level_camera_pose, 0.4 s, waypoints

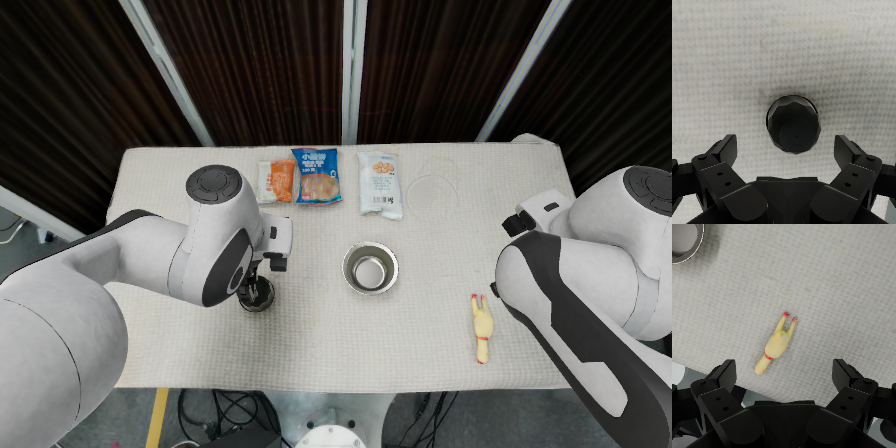R 333 666 187, 0 100 -1, 90 0 43, 85. L -158 748 227, -3 100 -5, -1 -5 -100, 85. Camera 882, 1 91 41, 100 -1 0
R583667297500600499590500543085 L461687307497600495499495400085

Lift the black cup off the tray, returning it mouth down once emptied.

L457691303499600500499500400085
